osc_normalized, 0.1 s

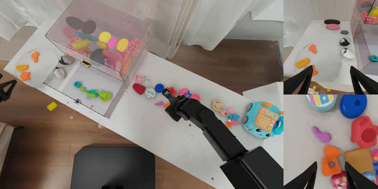R 438 -338 41, 18 19 -97, 72 -69 0, 50. L 522 373 163, 83 -31 -46, -35 -94 0, 68. Camera 339 -188 686, 24 0 -97, 2 -100 1

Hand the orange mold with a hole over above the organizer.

[0.001, 0.007, -0.018, 0.000, 0.000, 0.000, -0.02, 0.000, 0.000, 0.000, 0.000, 0.000, 0.000, -0.38]
